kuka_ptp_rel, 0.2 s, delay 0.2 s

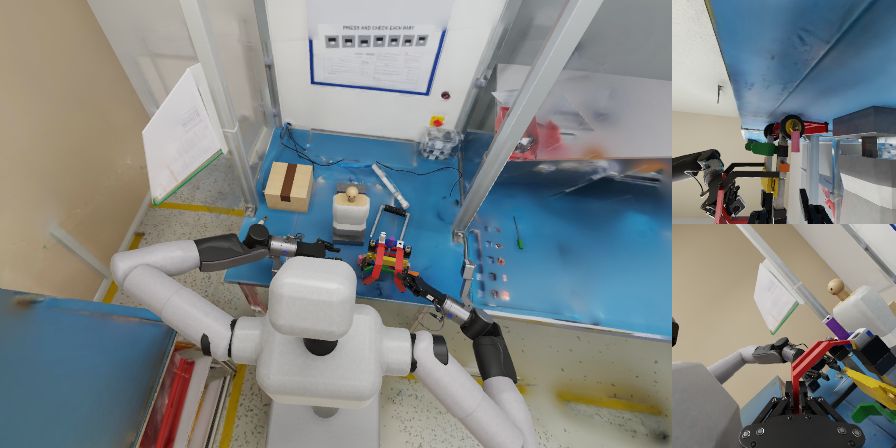R joints -64 47 36 -122 87 17 68, 239 -196 206, 38 89 26, 73 -12 -68, 7. L joints -93 63 114 -119 103 -4 23, 328 -10 125, 10 -92 -38, 98 16 -11, 32. Camera -199 -34 1173, 52 3 -85, 7 -100 1

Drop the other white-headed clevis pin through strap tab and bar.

R: GRIP(0.0)
L: PTP_REL {A1 -2.25, A2 1.52, A3 0.37, A4 2.20, A5 -2.26, A6 -7.98, A7 -3.18}
L: GRIP(32.4)
